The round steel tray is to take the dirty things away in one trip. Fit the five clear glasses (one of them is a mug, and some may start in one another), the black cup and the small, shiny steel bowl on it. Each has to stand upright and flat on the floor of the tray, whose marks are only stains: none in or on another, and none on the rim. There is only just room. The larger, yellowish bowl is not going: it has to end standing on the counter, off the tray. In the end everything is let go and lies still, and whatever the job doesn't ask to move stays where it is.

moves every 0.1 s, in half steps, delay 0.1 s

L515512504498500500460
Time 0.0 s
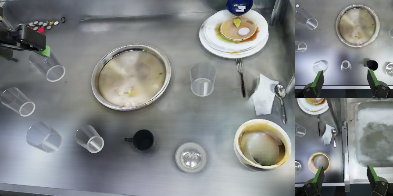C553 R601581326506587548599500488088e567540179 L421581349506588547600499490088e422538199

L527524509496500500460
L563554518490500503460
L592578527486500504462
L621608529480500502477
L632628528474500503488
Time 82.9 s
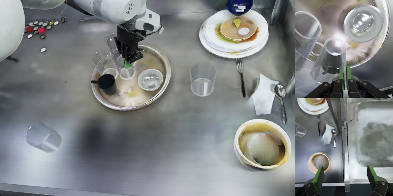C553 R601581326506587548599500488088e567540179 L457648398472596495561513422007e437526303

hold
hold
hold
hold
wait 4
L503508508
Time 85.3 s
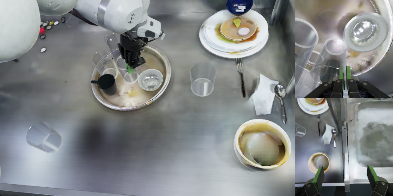C553 R601581326506587548599500488088e567540179 L459657401475597495561512422007e438530309

L497506508501498506514
L496500502501498506514
L496494499500498504514
L498494496500500502506
L497496494
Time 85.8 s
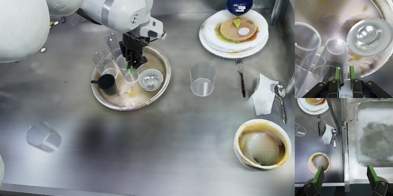C553 R601581326506587548599500488088e567540179 L459658403473596496561514422021e439532311

L497500492
L497500492
L497500492
L497500492
L497500492
L497500492
L497486492
L499470492
L497446490
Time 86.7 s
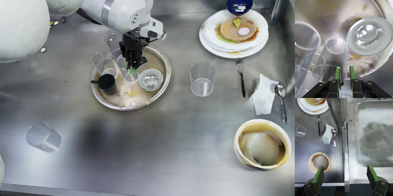C553 R601581326506587548599500488088e567540179 L458658402472596495561514422021e438531310

L496426484500498500500
L475418463500492498500
L459416443500486496500
L424440409499476492515
L395460384499468488515
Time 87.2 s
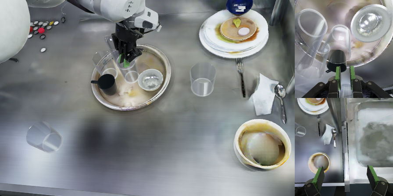C553 R601581326506587548599500488088e567540179 L452645398470595495565517426021e436525301

L377488366498460486514
L370504363500456486500
L374518365502450486500
L381524368504448485500
L385528373504448485500
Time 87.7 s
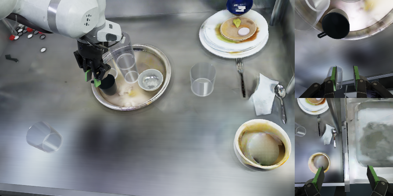C553 R601581326506587548599500488088e567540179 L425645374474595485583514446035e428516285

L386528379506448485500
L387530383506448485500
L387530387508450485500
L401528399508456487500
L412524412509460489500
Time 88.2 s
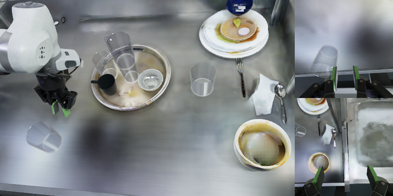C553 R601581326506587548599500488088e567540179 L399652351484596478596510474035e422513274

L440516437509470491500
L457508459509478493500
L480500482507488495500
L494496499507494495500
L501494508508498497500
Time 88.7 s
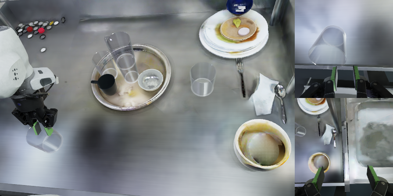C553 R601581326506587548599500488088e567540179 L390655341490597477599508487035e420512270

L501492510508498497500
L501492510508498497500
L501492510508498497500
L501494508506498497500
L502496504
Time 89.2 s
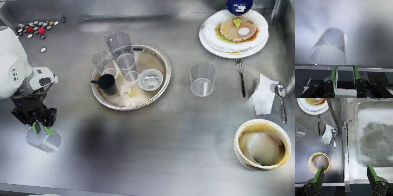C553 R601581326506587548599500488088e567540179 L390655342490597479599508488035e420512269

L504498501
L504500501
hold
hold
hold
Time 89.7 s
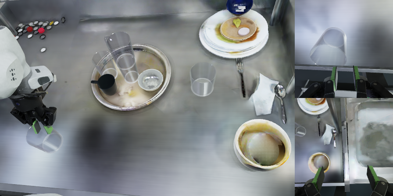C553 R601581326506587548599500488088e567540179 L390654342491598480599507489035e420512268

hold
hold
hold
hold
hold
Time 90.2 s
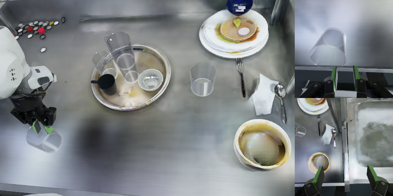C553 R601581326506587548599500488088e567540179 L390654342491598480599507488035e420512269

L498510500
L498518500
L498534500
L496548502
L495562505
L495568505
L495564507
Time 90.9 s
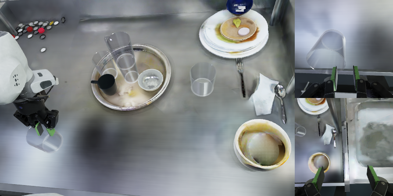C553 R601581326506587548599500488088e567540179 L390660342491598482599507488035e419513272

L495554507
L493538507
L493522507
L493512509
L491508509
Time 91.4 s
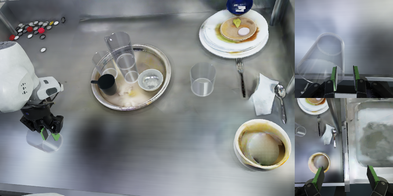C553 R601581326506587548599500488088e567540179 L391666341492598481599506487035e418514279

L491508509
L491508509
L493508509498498502465
L495508507498498500465
L495508505498498500465
L498504502498498500480
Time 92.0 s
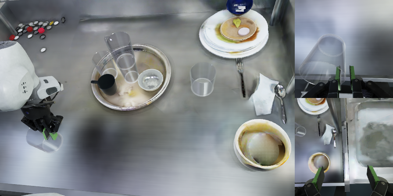C553 R601581326506587548599500488088e567540179 L390667343491598480599506487006e418515280

L500502500500498500495
L502498498500498500495
L501498496500498500495
L501498496
L501498496
L501498496
L501498496
L503482496
L505466493
